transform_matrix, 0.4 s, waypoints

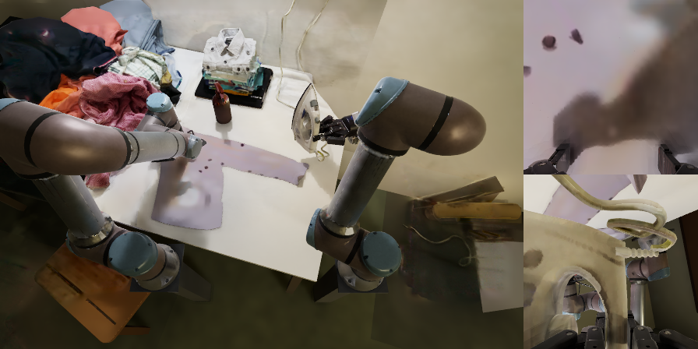R 412 -198 197, -27 96 -5, -95 -26 17, 23. L 466 321 5, 0 0 -100, -41 91 0, 87. Camera -192 -32 1053, 47 2 -88, 0 -100 -2
right matrix: -0.153 -0.951 -0.269 0.412 -0.093 -0.258 0.962 -0.198 -0.984 0.172 -0.049 0.197; gripper: 0.023
left matrix: -0.913 -0.407 0.004 0.466 -0.407 0.913 -0.002 0.321 -0.003 -0.004 -1.000 0.005; gripper: 0.087

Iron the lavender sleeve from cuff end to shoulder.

right matrix: -0.616 -0.670 -0.415 0.397 -0.299 -0.288 0.910 -0.160 -0.729 0.684 -0.023 0.179; gripper: 0.000
left gripper: 0.088
